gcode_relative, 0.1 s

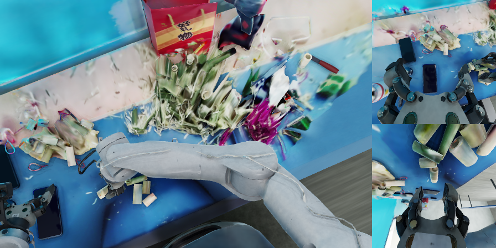R 387 167 75, -6 33 -94, -98 -18 0, 52. L 447 352 179, 76 -21 -62, -24 -97 3, 121. Camera 226 -12 1148, 22 -10 -97, -40 -91 0

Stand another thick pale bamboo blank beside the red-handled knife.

T1 G91 G1 X-0.8 Y0.5 Z-1.7 A0.0 B0.0 C0.0 S52.1
